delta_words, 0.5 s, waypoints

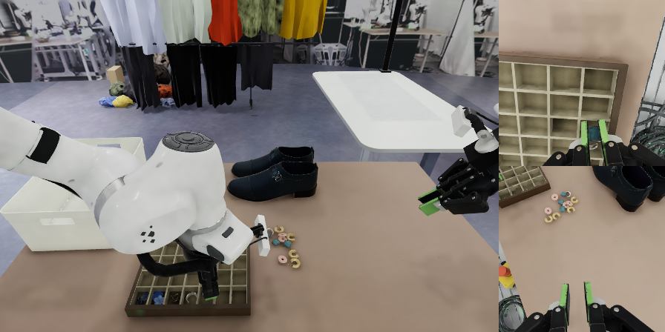R 343 370 405, -53 82 22, 38 0 92, 22. L -82 531 328, 0 100 -1, 25 -1 -97, 17. Camera 577, 0 57 82, 100 0 0

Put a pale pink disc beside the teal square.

R right 0 tipaway 0 close 1 L right 3 up 8 away 2 tipaway 0 open 13
